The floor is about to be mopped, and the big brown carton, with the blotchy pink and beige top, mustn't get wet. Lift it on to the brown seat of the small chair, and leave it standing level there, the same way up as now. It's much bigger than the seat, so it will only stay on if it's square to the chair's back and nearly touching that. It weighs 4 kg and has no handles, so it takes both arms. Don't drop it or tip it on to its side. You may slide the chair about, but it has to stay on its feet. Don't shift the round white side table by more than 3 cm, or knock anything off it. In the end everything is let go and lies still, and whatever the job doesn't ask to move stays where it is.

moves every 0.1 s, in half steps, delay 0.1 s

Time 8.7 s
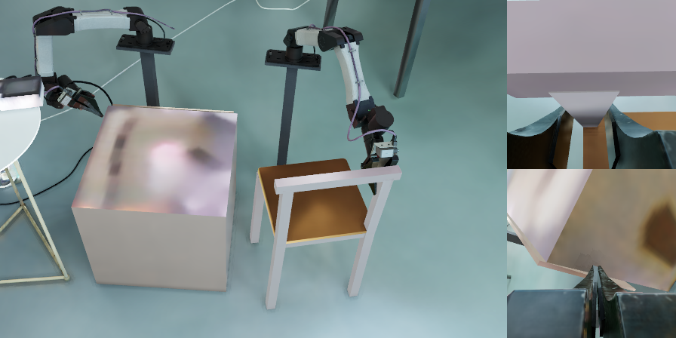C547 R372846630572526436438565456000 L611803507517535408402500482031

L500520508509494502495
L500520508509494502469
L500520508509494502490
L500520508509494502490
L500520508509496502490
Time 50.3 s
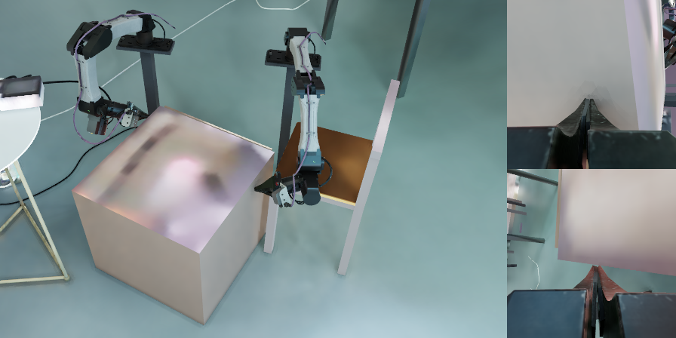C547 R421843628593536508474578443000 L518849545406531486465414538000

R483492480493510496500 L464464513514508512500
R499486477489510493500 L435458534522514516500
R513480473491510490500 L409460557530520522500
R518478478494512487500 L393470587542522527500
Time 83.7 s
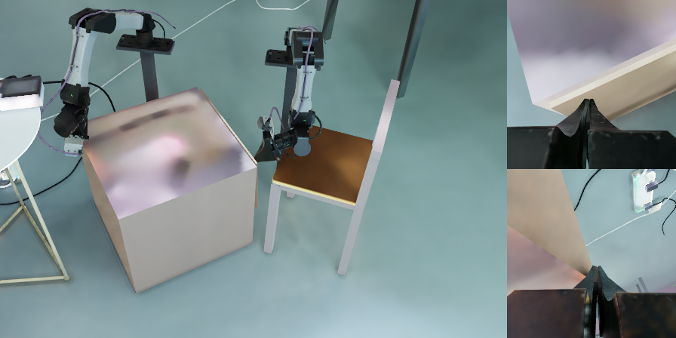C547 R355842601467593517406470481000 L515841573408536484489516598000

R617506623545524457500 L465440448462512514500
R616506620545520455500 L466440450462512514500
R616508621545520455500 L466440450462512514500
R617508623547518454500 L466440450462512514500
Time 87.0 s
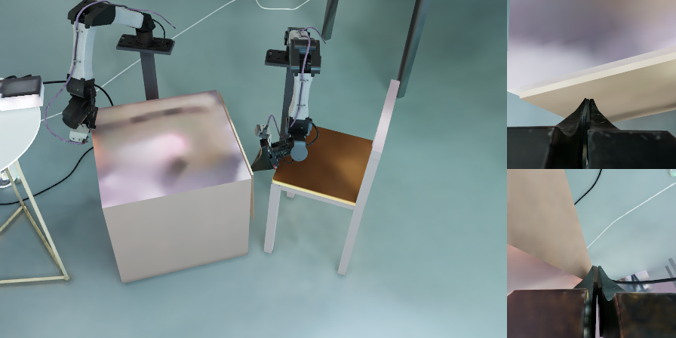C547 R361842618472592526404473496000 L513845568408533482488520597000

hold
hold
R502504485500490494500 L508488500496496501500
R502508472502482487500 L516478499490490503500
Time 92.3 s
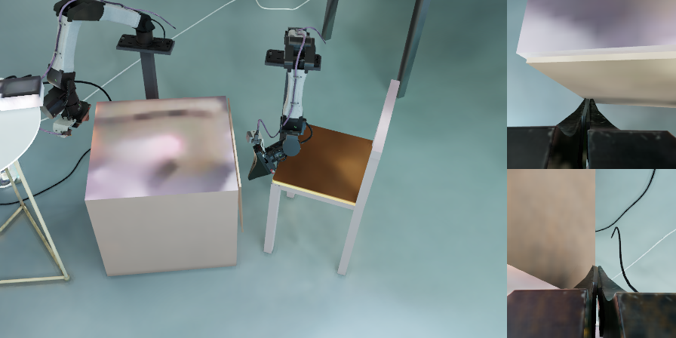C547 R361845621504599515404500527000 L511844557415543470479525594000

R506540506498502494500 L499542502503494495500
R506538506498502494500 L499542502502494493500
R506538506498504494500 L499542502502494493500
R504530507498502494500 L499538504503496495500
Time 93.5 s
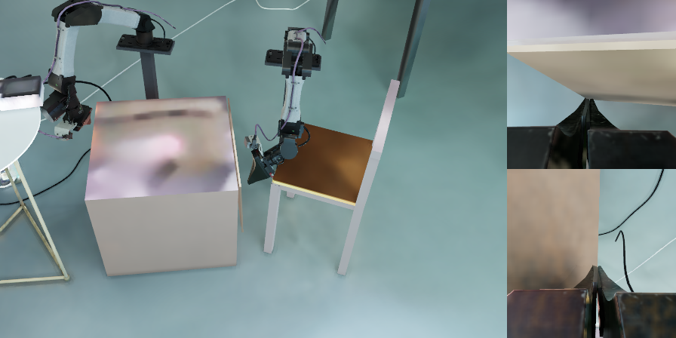C547 R362850621507599513404503528000 L511850557417545468477525594000

R522494504 L481498491
R525494507 L477498492
R522492504 L478500496
R531488505502506493500 L476496505501506504500
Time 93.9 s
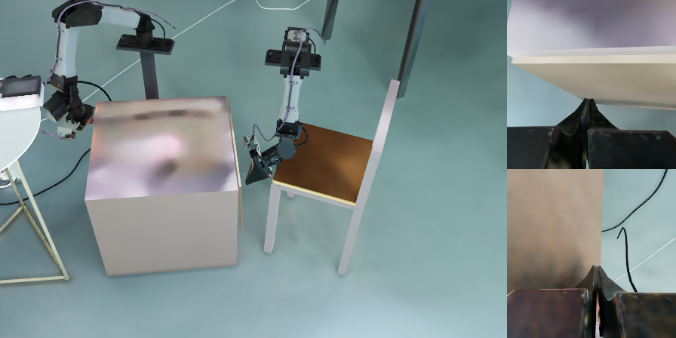C547 R364851624509598515404504528000 L509849555416545468478526594000

R541486513507508488500 L475490508500508506500
R556482521511508482500 L466484510497512509500
R574480532515510474500 L456478513495516512500
R588476542518512469500 L448474516494520516500
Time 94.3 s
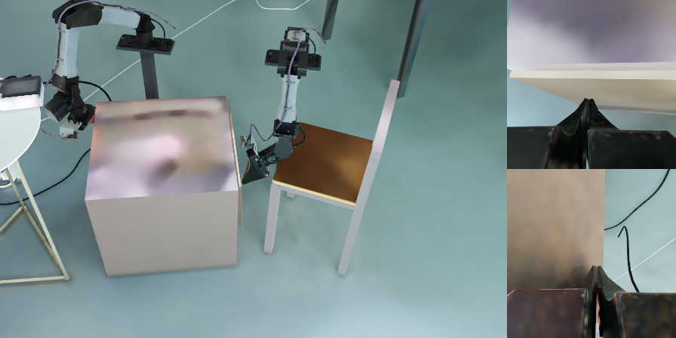C547 R365852625509598516404505528000 L505848556415543470480526594000

R604472552522514464500 L446472516494522516500
R616470567523516460500 L443472513495524518500
R626466579525518457500 L433470512494528523500
R634466589525520457500 L427472507492528523500
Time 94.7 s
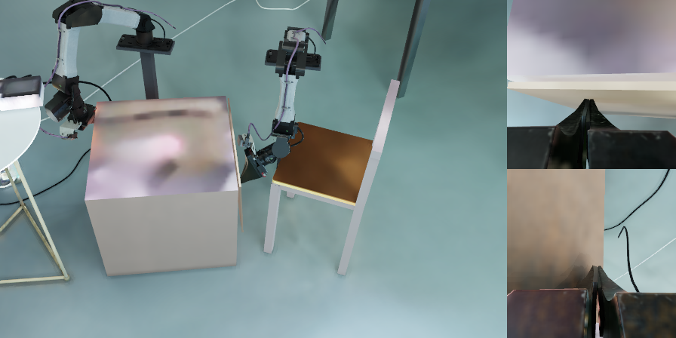C547 R365852625509598515404505528000 L504848556415543471481526594000

R636466597526520455500 L423472507492530523500
R636468599524520455500 L417474510493532525500
R636468597523522458500 L412476514495532525500
R635468595521522458500 L407478516495534525500
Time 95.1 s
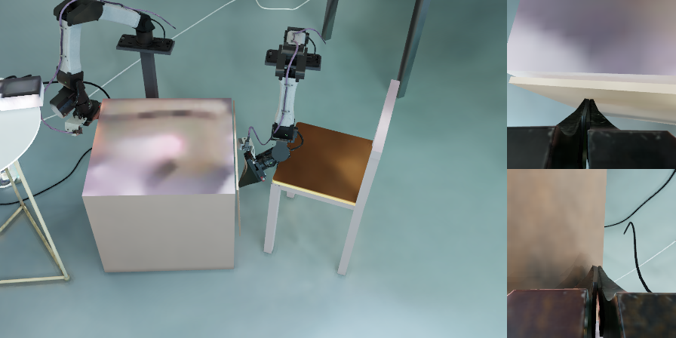C547 R370851631512598516405507530000 L503849551413540470481528594000

R635468593521522458500 L402480521495536525500
R634468589519522459500 L397482525495538525500
R632468585518524461500 L392482529495540525500
R631468581516524462500 L387484534495542525500
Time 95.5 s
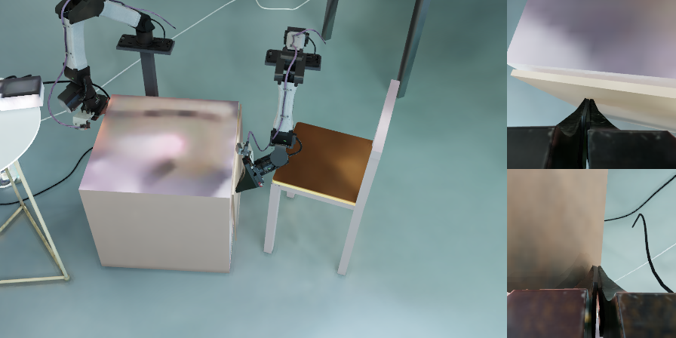C547 R376851639515597517406509532000 L501849546412536470481531593000

R630468578514524462500 L384484539497542524500
R628468570512524463500 L382486544499544523500
R623468561510526465500 L380488551499544523500
R619468554509526466500 L381490555501546523500
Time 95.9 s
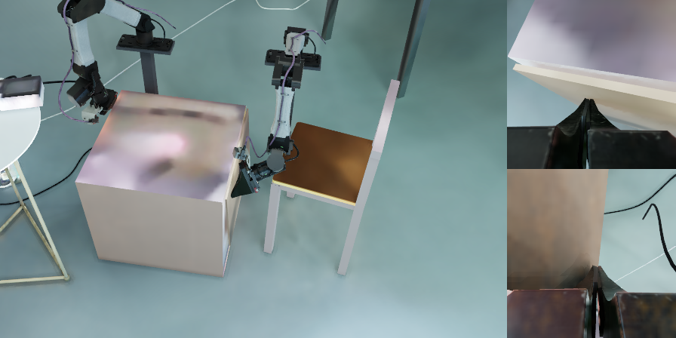C547 R384850648518597518407511535000 L497850540410532471483535592000

R613470547507526467500 L381492561501546523500
R608470540507526467500 L384494566503546522500
R603470536505526469500 L388496572504544522500
R594470526505524469500 L394494578508544519500
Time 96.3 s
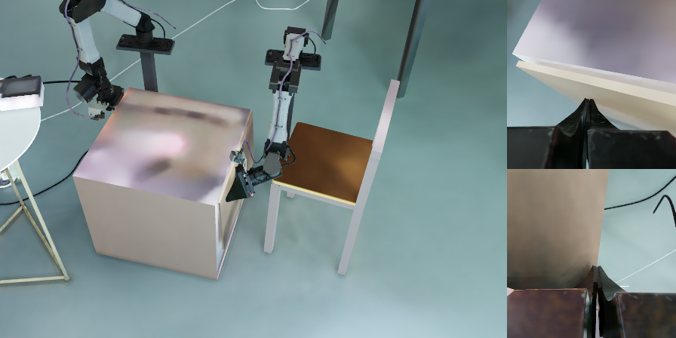C547 R389850653520596518409512539000 L493850536408527472484540590000

R585470520505522469500 L400494583509542516500
R582470515505520469500 L403494586511542515500
R579470514505520469500 L405494587511542515500
R579470514505520469500 L405494587511542515500
R579470514505518469500 L405494587511542515500
R579470514505518469500 L405494587511542515500
R579470514505520469500 L405494587511542515500
R562476511503516476500 L425496569508534512500
R544482508503510482500 L447496552507526508500
R529486506502508487500 L464498538506518506500
R513490502502504493500 L480498523503512503500
R495494504501502496500 L500500513502506501500
R481496508502498499500 L519500501500502500500
R480462508 L539474503506500500500
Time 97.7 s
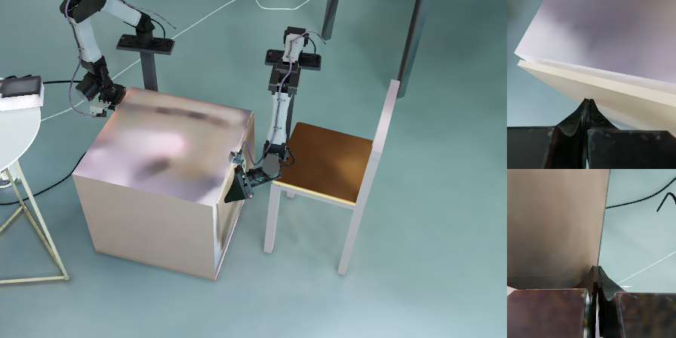C547 R390850654521596517409513539000 L492850535408526472484540590000

R478428509 L555450508510500499500
R480398489499488498500 L560422545525492494500
R479382467493480498500 L555384565533486492500
R487402431487462498500 L534372590535482485500
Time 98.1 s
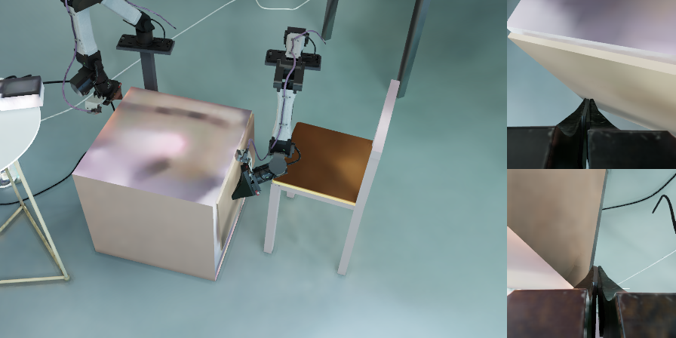C547 R386843652520597514408513537000 L499849542409532472482529594000

R497426401484446494500 L524388601537476476500
R509448378480434496500 L514428628540476467500
R512456373478430496500 L505462647542476460500
R514464373479432500500 L496482658538482453500
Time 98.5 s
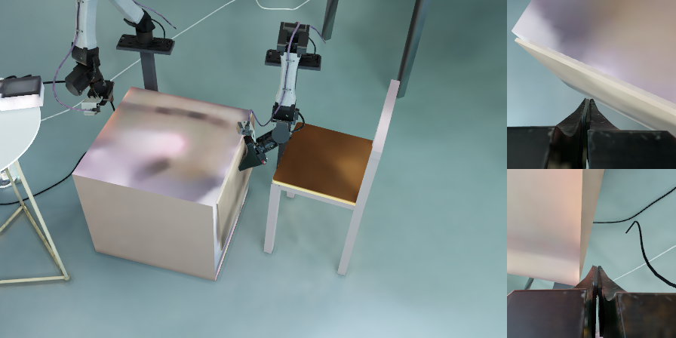C547 R383834634515599507401514509000 L503832559416546470475516595000

R514472373480430504500 L495488656531486449500
R515482370481432508500 L494488652519494444500
R517490371482432510500 L494490652511498440500
R512492369481436514500 L496490654500506439500
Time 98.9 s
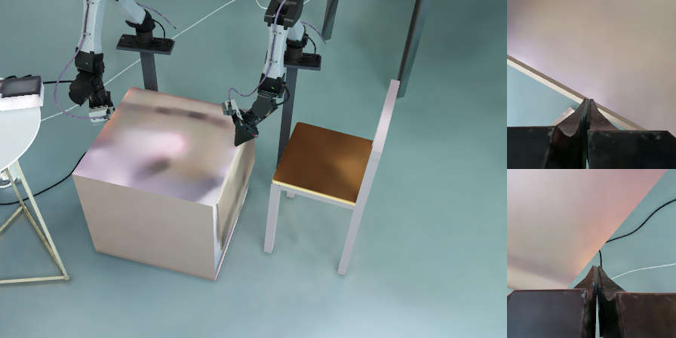C547 R384830610510599496404509472000 L498829585431568477477509597000

R509490364478438517500 L502492652494512439500
R503488359477442520500 L514492650486518440500
R502488355475446522500 L522494648480524441500
R501488353473448523500 L535496644474530441500
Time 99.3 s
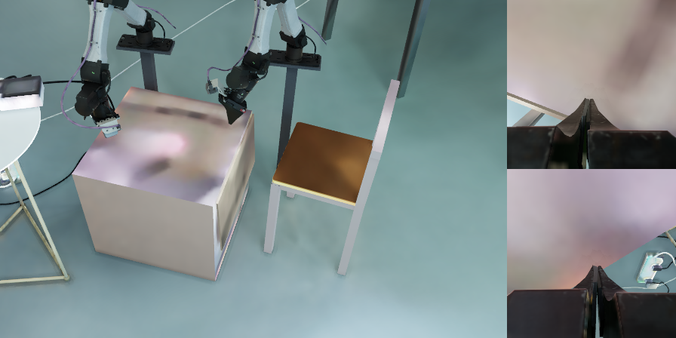C547 R387830584507598484420495441000 L492828614451585483498519598000

R503486351472450525500 L544498639468534443500
R506488348468450526500 L558504622460534445500
R509488343466450527500 L567510609455536449500
R513492342466450531500 L571522581450532452500
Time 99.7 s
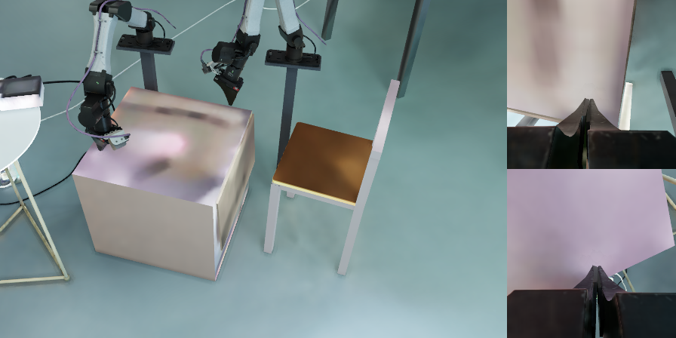C547 R388830562504596472438480424000 L493830640467592480532531590000

R513494337462450534500 L566532559447530456500
R511502344464450538500 L563564529445522458500
R510506353464452540500 L552582507443516465500
R502516374471466534500 L520576471455506482500
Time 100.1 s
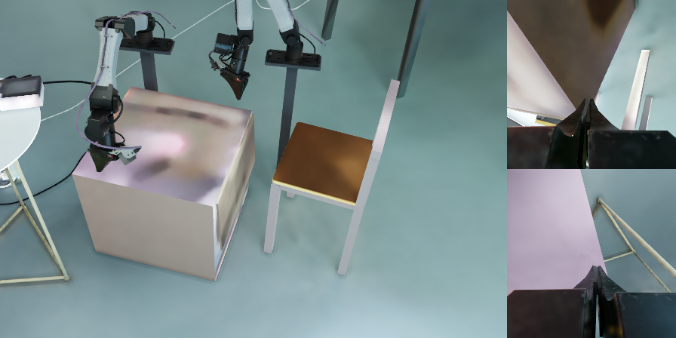C547 R391833543500592460460464416000 L501839651482593468557537574000

R494520391477478526500 L490558447468500499500
R490506426482488518500 L479524450480496510500
R492492459490494514500 L486502460485498507500
R495482483495498510500 L495488476488502502500
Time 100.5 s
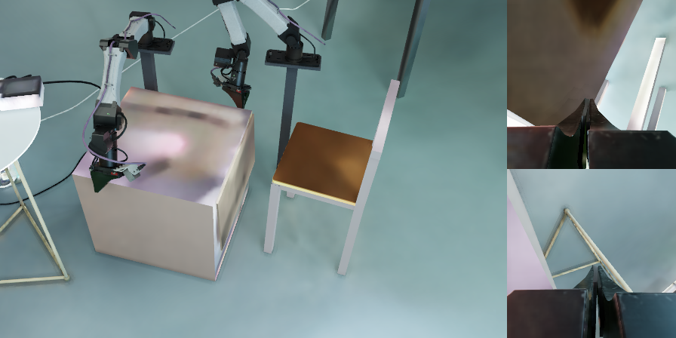C547 R391840529497587452475452416000 L501850647484589457557544569000

R495480483494500508500 L505488482489504497500
R497480482494502506500 L510490484490504495500
R497482484494502506500 L512490486489504493500
R498488488495502504500 L515492487491502492500
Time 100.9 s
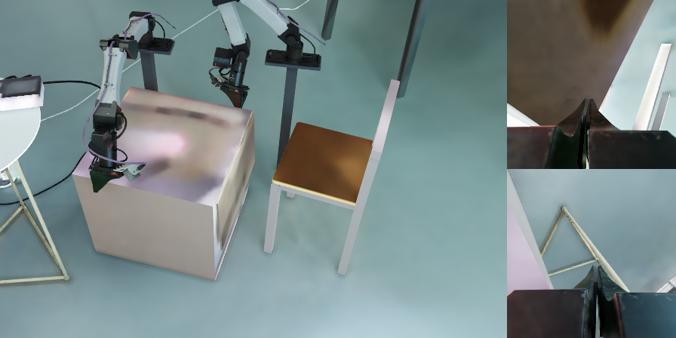C547 R390838527496587450477451416000 L500850647483588455558546568000

R500494494 L516494491494502494500
R503496495 L513496496496500495500
R503498495 L510498497
R501498496 L506498500
